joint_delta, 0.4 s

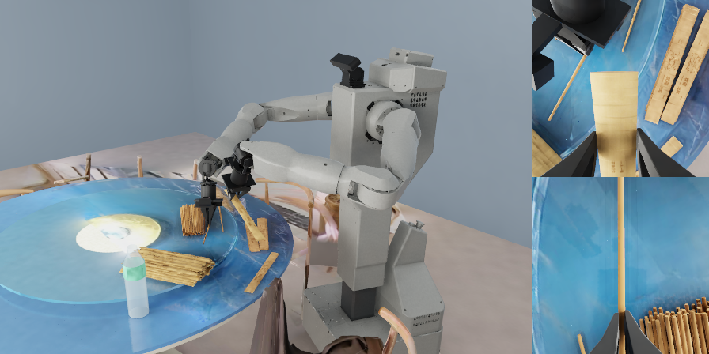R joints -84 -20 100 70 -56 -54 34, 695 64 92, 9 28 -95, 94 -34 -2, 5. L joints 68 54 -64 -96 18 46 72, 622 170 231, 8 -46 -88, -99 -16 -1, 30. Torso joints -413. Base. Camera 1007 1730 891, -29 -89 -34, -95 31 0

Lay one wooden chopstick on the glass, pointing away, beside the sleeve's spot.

R459465555524344500383495 L515484470490629580357470 B500500500
